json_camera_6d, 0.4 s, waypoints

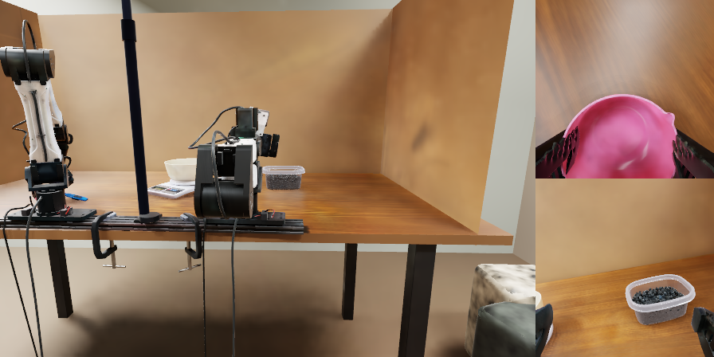R -33 -120 1011, 13 -20 97, 98 18 -9, 96. L -727 46 1058, -48 75 46, 54 -16 83, 70. Camera 290, 0 -98 -20
{"right": {"position": [-0.033, -0.120, 1.011], "rotation": [0.160, -0.962, -0.219, 0.979, 0.184, -0.093], "gripper": 0.096}, "left": {"position": [-0.727, 0.046, 1.058], "rotation": [-0.690, -0.646, 0.327, 0.540, -0.159, 0.826], "gripper": 0.070}}

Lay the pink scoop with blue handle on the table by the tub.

{"right": {"position": [-0.029, -0.123, 1.018], "rotation": [0.156, -0.973, -0.173, 0.980, 0.174, -0.094], "gripper": 0.035}, "left": {"position": [-0.720, 0.023, 1.059], "rotation": [-0.696, -0.638, 0.330, 0.544, -0.168, 0.822], "gripper": 0.029}}
